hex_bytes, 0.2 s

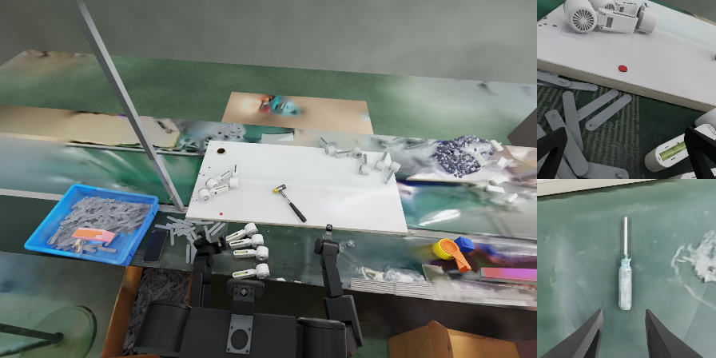R 285 1140 479, 8 93 37, 98 0 -22, 36. L -244 1111 526, 10 38 92, 96 -28 2, 99. Camera 1167, 1 78 62, 100 -2 0

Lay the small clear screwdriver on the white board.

7FD7F98127FE7F6800A4C80080080080080080003C
